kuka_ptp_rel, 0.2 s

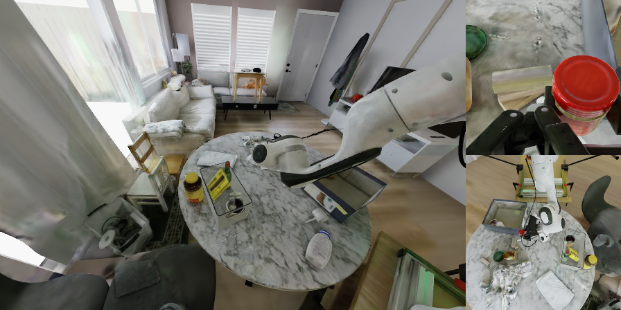R joints -6 34 11 -106 -65 107 -39, 590 -152 114, -8 -82 -57, -99 11 -2, 44. Camera 381 449 609, 60 -50 -63, -61 -79 5

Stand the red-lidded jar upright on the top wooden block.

PTP_REL {A1 -0.07, A2 0.01, A3 0.14, A4 0.01, A5 -0.04, A6 -0.06, A7 0.02}
GRIP(3.8)
